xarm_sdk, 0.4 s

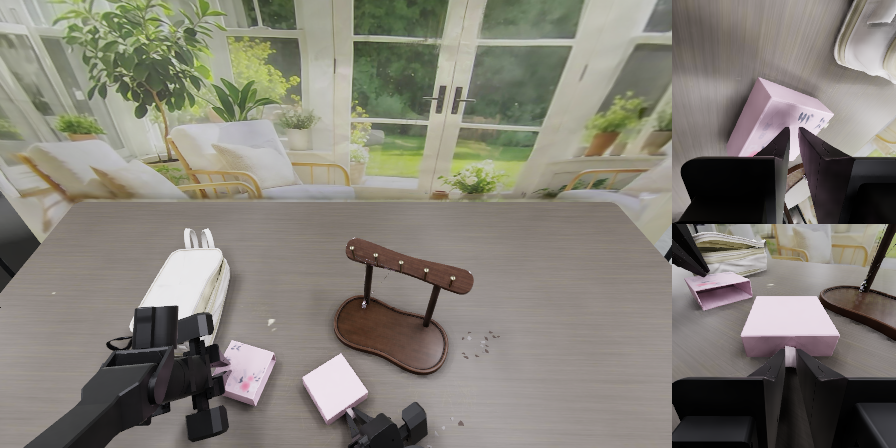R 296 -21 13, 79 52 -32, 55 -83 0, 8. L 359 208 49, 51 -27 -82, 85 28 44, 8. Camera 67 -1 681, 73 2 -68, 3 -100 0
right.set_servo_cartesian([295.7, -21.3, 13.1, -179.8, -71.2, 33.3])
right.set_gripper_position(82)
left.set_servo_cartesian([359.2, 207.6, 49.2, 151.7, 21.9, 97.0])
left.set_gripper_position(80)

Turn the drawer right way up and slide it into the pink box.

right.set_servo_cartesian([284.7, -37.2, 35.6, -178.7, -63.3, 31.1])
right.set_gripper_position(58)
